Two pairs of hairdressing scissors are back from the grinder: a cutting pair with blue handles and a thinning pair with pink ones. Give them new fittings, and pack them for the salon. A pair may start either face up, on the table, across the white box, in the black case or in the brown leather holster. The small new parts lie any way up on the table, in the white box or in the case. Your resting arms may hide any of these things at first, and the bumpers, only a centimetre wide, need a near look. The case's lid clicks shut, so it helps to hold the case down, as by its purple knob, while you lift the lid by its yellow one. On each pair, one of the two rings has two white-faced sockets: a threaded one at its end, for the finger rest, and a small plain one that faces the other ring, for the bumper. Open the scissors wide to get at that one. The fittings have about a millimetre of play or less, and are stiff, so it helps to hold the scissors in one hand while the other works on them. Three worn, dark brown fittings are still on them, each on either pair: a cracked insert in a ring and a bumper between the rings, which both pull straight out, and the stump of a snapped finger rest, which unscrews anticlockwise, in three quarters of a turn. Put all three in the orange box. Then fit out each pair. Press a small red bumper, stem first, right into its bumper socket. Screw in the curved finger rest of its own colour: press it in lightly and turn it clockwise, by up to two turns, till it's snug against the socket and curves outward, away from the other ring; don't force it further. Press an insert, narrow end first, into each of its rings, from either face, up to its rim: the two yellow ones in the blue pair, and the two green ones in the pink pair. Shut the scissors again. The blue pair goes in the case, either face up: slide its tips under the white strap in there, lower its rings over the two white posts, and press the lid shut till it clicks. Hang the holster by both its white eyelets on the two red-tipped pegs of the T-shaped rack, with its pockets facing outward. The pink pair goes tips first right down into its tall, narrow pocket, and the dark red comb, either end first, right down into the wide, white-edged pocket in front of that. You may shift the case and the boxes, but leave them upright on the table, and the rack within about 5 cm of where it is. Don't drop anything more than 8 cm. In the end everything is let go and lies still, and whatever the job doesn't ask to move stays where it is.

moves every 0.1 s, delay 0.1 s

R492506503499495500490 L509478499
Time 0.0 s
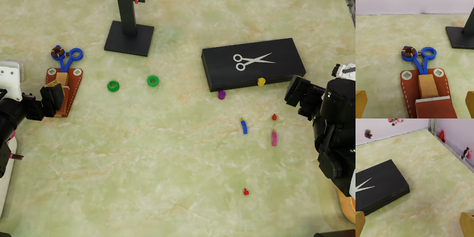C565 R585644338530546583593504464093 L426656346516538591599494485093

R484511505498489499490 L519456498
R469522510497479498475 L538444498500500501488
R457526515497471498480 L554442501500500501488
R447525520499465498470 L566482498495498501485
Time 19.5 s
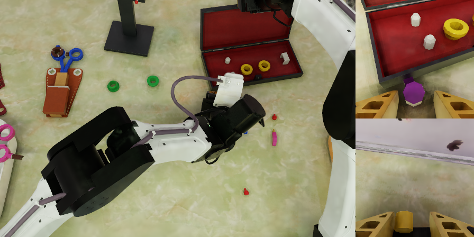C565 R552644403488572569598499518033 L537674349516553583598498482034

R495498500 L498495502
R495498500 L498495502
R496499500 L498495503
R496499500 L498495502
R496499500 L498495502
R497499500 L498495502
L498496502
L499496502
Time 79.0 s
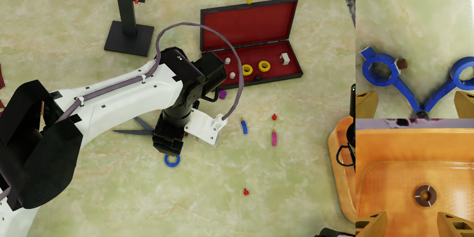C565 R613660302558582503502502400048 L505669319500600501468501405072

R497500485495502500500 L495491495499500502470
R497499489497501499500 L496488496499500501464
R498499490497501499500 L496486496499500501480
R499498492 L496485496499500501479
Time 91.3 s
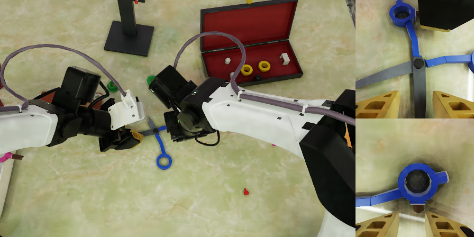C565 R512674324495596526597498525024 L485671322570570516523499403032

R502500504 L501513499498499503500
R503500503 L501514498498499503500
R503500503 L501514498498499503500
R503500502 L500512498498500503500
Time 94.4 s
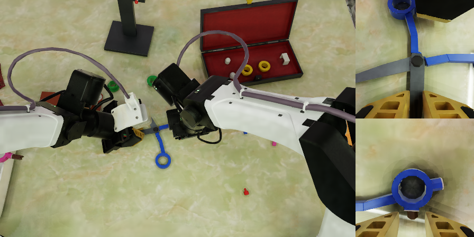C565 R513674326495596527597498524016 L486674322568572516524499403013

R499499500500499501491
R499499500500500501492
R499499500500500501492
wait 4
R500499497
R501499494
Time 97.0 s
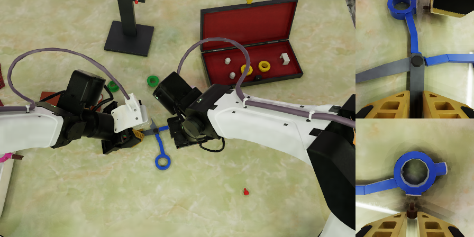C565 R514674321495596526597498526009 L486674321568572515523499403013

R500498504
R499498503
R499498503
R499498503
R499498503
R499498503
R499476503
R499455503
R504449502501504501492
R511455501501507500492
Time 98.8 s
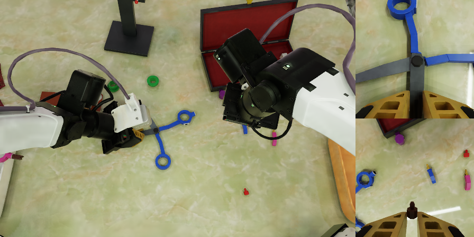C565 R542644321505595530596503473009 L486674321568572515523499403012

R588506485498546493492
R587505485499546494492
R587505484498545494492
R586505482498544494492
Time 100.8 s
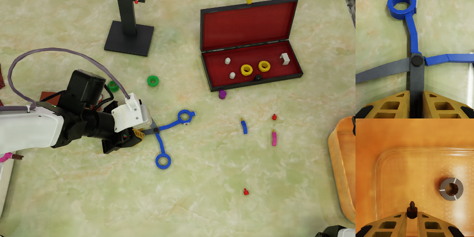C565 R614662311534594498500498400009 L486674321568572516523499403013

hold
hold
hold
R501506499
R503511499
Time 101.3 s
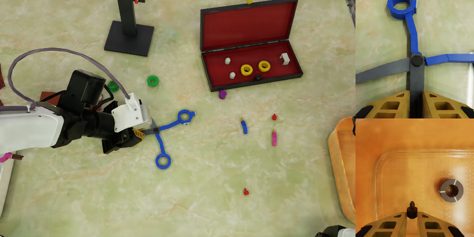C565 R614662311535594498500498400009 L486674321568572516523499403013

R503514499
R505512501
R505509503
R505507504
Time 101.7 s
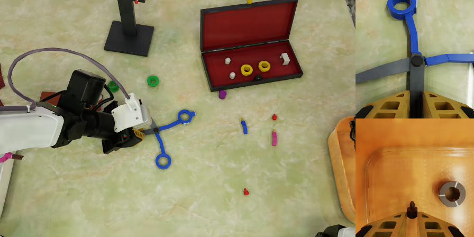C565 R615666310535594497499497400009 L486674321568572516523499403012

R504508503
R503508502
R503507502
R502504502
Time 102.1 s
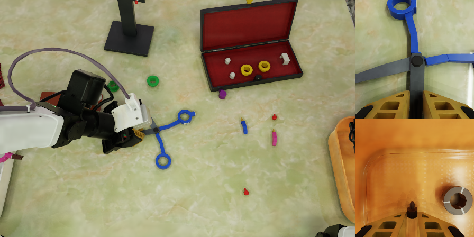C565 R616669310535594497499498400009 L486674321568572516523499403013

R502501502
hold
hold
hold
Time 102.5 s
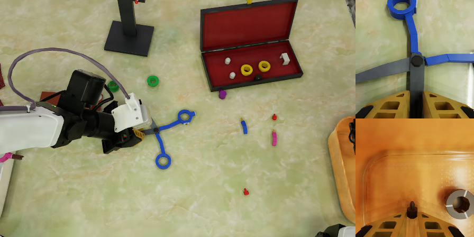C565 R616670310535594498499498400009 L486674321568572516523499403013

hold
hold
hold
R499500500500500501520
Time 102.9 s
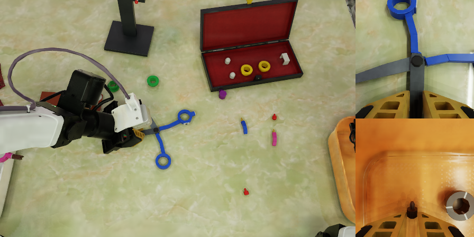C565 R617670310535594498500498400009 L486674321568572516523499403012

R499500500500500501520
R499500501500500501516
hold
hold
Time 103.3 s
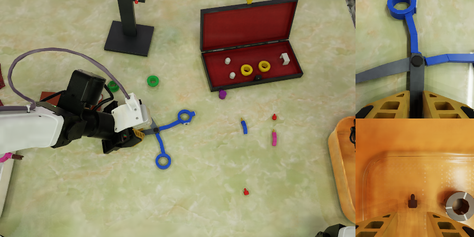C565 R617670310535594498500498400027 L486674321568572516523499403012

hold
R493478501
R488456501
R483453499501496501500
R478459495501491500500
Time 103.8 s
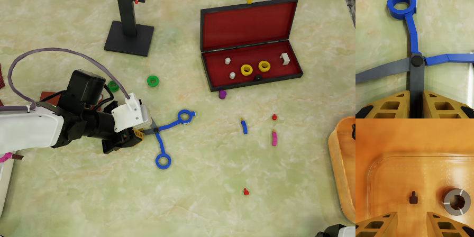C565 R616662312536593500502499400027 L486674321568572516523499403012

R467465483498482502500
R459465477495474502500
R447470472495463502500
R439479467494455502500
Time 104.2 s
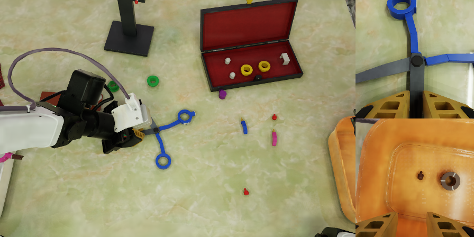C565 R607652311536593509520502402027 L486674321568572516523499403012

R436493462492451503500
R438500463491450502500
R440502465491451502500
R441502466493451501500
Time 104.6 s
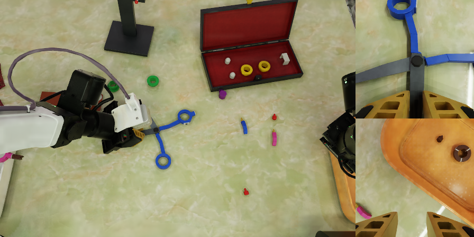C565 R587648303527594523565500424027 L486674321568572516523499403012

R442502466494452501500
R444502466494453501500
R445506467494454500500
R446510467495455500500
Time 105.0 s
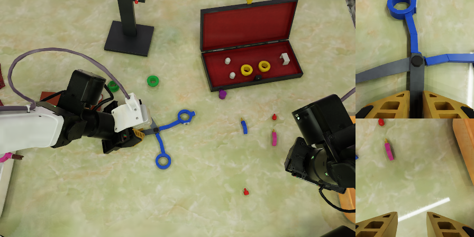C565 R567648295511595530595499468027 L486674321568572516523499403012

R453525470495460500500
R459536475497465501500
R468538485498474502500
R469533493501480505500
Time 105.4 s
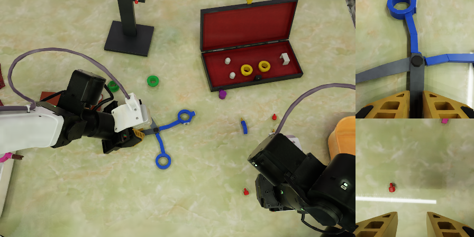C565 R554657284502596526599495512027 L486674321568572516523499403012

R476518501503488506500
R481507503503493507500
R486499504503497506500
R489498503502498505500
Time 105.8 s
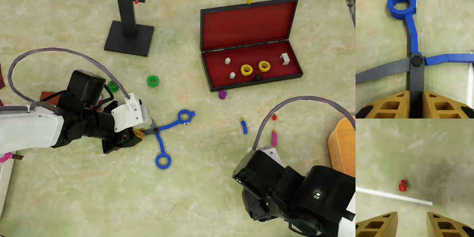C565 R550664283499597525597495524027 L486674321568572516523499403012

R492498501501498504500
R493499500501498503500
R494499500501498503500
R496499500
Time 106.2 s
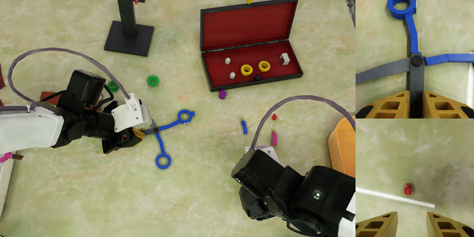C565 R548664283496596526597497525027 L486674321568572516523499403012

hold
hold
hold
hold
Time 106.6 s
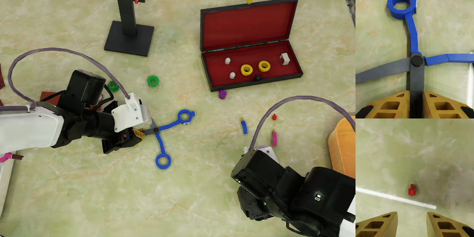C565 R547664283494596527597499526027 L486674321568572516523499403012

hold
hold
R500508501
R499514503
R498518504
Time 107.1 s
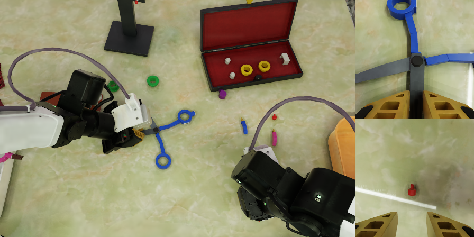C565 R547665283494596527597499526027 L486674321568572516523499403012

R496516505
R495513506
R496510506
R497509506
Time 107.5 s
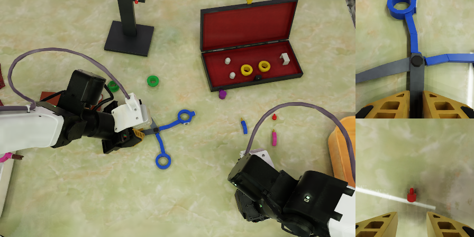C565 R547670284494596527596498527027 L486674321568572516523499403012

R498509505
R498510505
R499509504
R500506504
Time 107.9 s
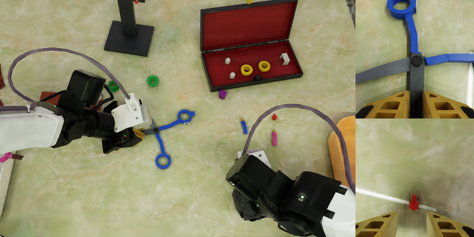C565 R546673284494596527596499527027 L486674321568572516523499403012

R500503503
R500502503
R501502502
R502502501
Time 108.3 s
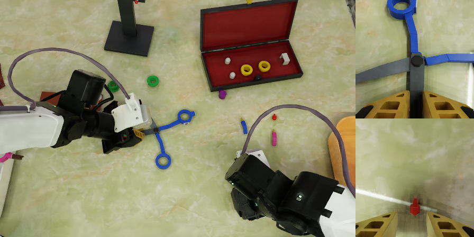C565 R546673285493596527596499527027 L486674321568572516523499403012

R501502501
hold
hold
hold
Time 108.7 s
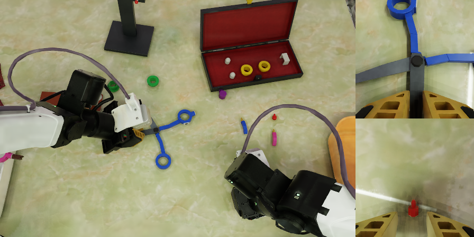C565 R546674285494596527596499526027 L486674321568572516523499403012

hold
hold
R500500501
R501500502
R500500502
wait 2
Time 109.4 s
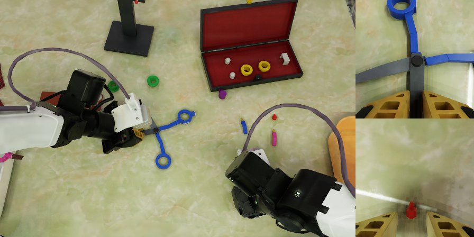C565 R546674286494596527597499526027 L486674321568572516523499403012

hold
hold
R500499501500500500472
R500499501500500500472
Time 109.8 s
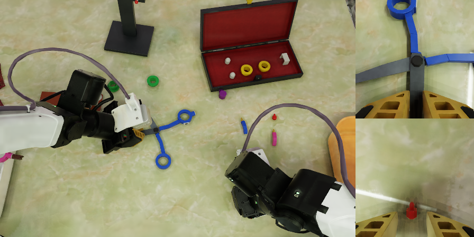C565 R546674286494596527597499526011 L486674321568572516523499403012

R500499500500501500489
R499499500500501500492
R499499500500501500492
R500499501500501500492
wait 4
R500479496
R501458491
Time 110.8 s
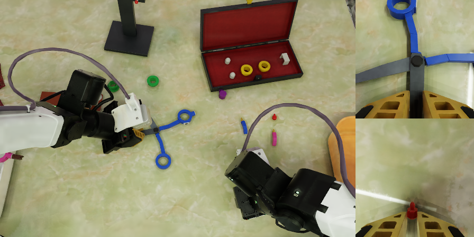C565 R546674286494596527597499526008 L486674321568572516523499403012

R496467499
R494489506
R488510519496502494492
R476511533497503495492
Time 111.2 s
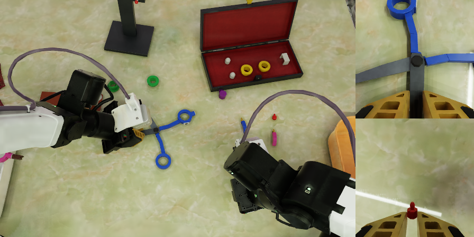C565 R542665288492596528597501526008 L486674321568572516523499403012

R457500552501503501492
R446493562505501505492
R443493565505501505492
R445496564504500503492
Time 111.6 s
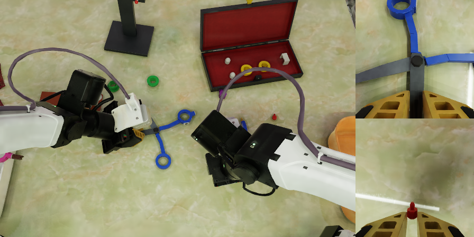C565 R531668302498597524598497521008 L486674321568572516523499403012

R456498552502500502492
R466499542
R483500522
R494501508
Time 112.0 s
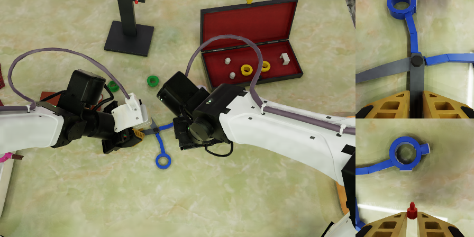C565 R515667319496596527598499519008 L486674321568572516523499403012

R502502499
R502502498
R503502498
R503502498
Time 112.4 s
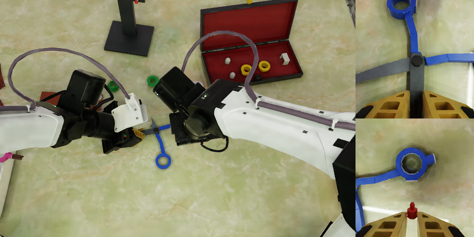C565 R514667320495596528598499519009 L486674321568572516523499403012

R502502498
R502502498
R502502499
R502501499
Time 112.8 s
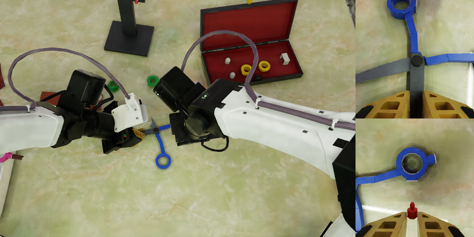C565 R514667320495596527598499520009 L486674321568572516523499403012

hold
hold
hold
hold
hold
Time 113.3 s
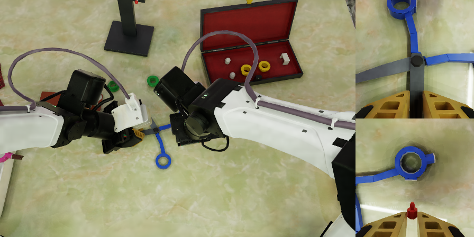C565 R515667320496596527598499520009 L486674321568572516523499403012

hold
R498505502502500500492
R497510504
R497513506503500501492
R497512506504500501492
R496510507505500502492
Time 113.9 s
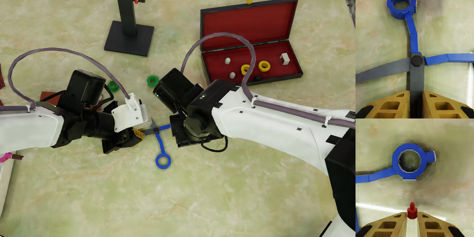C565 R515669320497597526598498521009 L486674321568572516523499403012

R496510508505500501492
R497511509505500501492
R498512509504500501492
R498511510504500501492
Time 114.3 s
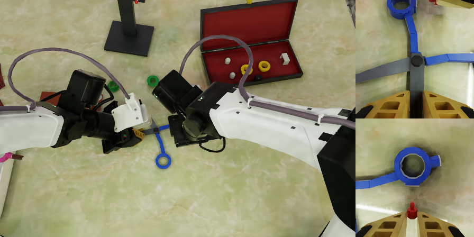C565 R514672321495596527598499521009 L486674321568572516523499403012

R499509508504501500492
R500507507504501500492
R499504506504500501492
R499503506504500501492
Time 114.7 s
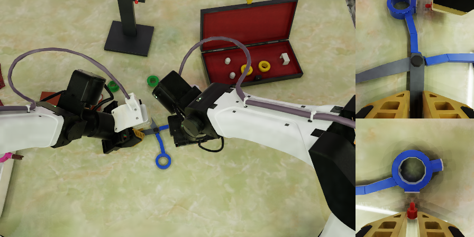C565 R514673322496596527598499521009 L486674321568572516523499403012

R500503505504500501492
R500503505504501500492
R501502504503501500492
R501501504
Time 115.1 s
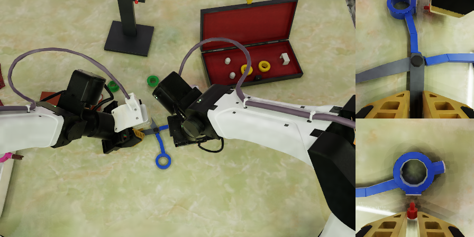C565 R513674322495596528598499521009 L486674321568572516523499403012

R501501503
R502501502
hold
hold
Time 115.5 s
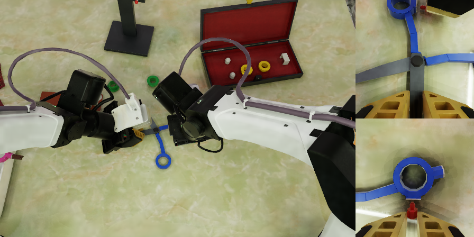C565 R513674323495595530598499520009 L486674321568572516523499403012

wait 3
R500500501
R500500503
R499500506
R498499508
R497499510
R497499511
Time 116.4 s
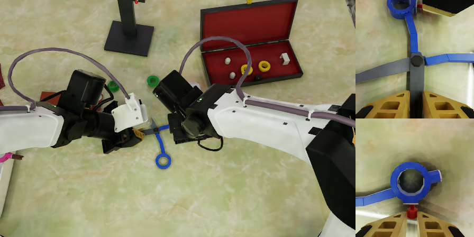C565 R513674325495595531598499520009 L486674322568572516524499403012

R498499510
R498499509
R499500507 L500500498
R499499506 L500500498
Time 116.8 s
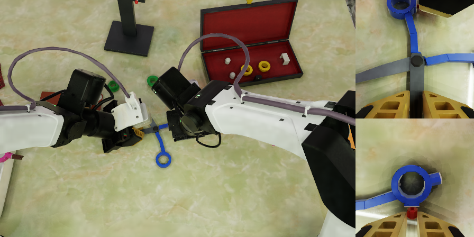C565 R513674326495595530598498520009 L486674322567572516525499403012

R499499506 L500500497
R499499506 L501500497
R499499506 L501500497
R499499505 L500500497
R499500505 L500500498
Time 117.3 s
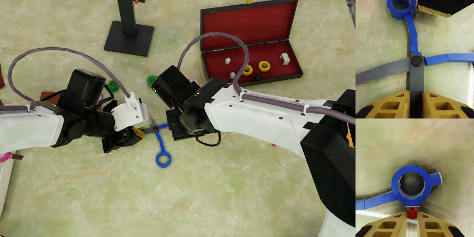C565 R513674326496595529598498520009 L486674322567572517525499403012

R499500505 L500500497
R499499504 L500500497
R499499504 L500500497
R499500503 L500500497
